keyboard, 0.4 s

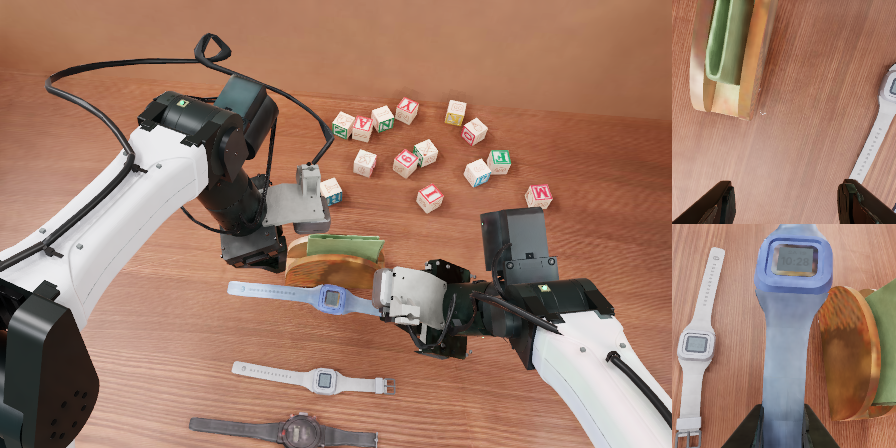R 81 656 258, -68 69 25, 11 -24 96, 16. L -66 652 335, 30 95 -4, 18 -9 -98, 43. Camera 805, 2 87 50, 100 -2 0

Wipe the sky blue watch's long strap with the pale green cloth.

R> d4 f33 w13 k5 x16 L> a48 r6 s28 k1 q8 j4 x1
